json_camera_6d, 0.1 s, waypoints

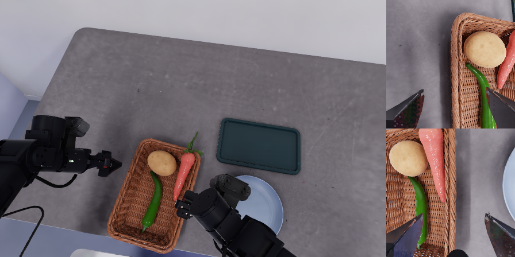R 15 193 626, -32 -2 95, 85 43 30, 69. L -225 95 669, 51 18 84, 85 1 -52, 69. Camera 773, 0 -43 -90
{"right": {"position": [0.015, 0.193, 0.626], "rotation": [0.412, -0.903, 0.118, 0.854, 0.428, 0.296], "gripper": 0.069}, "left": {"position": [-0.225, 0.095, 0.669], "rotation": [0.104, -0.984, 0.145, 0.853, 0.014, -0.522], "gripper": 0.069}}

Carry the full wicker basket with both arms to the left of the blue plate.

{"right": {"position": [0.015, 0.191, 0.624], "rotation": [0.409, -0.906, 0.110, 0.854, 0.423, 0.304], "gripper": 0.070}, "left": {"position": [-0.225, 0.095, 0.669], "rotation": [0.101, -0.984, 0.145, 0.852, 0.010, -0.523], "gripper": 0.070}}
